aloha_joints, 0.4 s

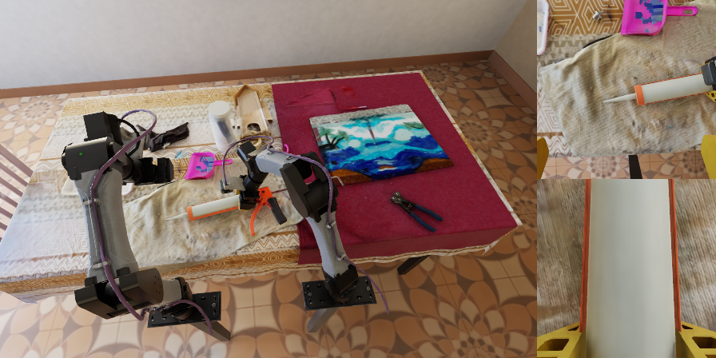R joints 29 124 88 -47 -31 -66, 334 53 38, -15 51 -85, 98 16 -9, 44. L joints 12 77 99 -84 7 10, 275 264 320, 47 -3 -88, -2 -100 2, 93. Camera -180 -26 912, 56 -3 -82, -9 -100 -3
[0.204, 1.348, 1.723, -1.466, 0.122, 0.178, 1.00, 0.514, 2.165, 1.539, -0.813, -0.542, -1.161, 0.47]

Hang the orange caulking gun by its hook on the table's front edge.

[0.204, 1.348, 1.723, -1.466, 0.122, 0.178, 1.00, 0.514, 2.105, 1.540, -0.793, -0.562, -1.159, 0.00]
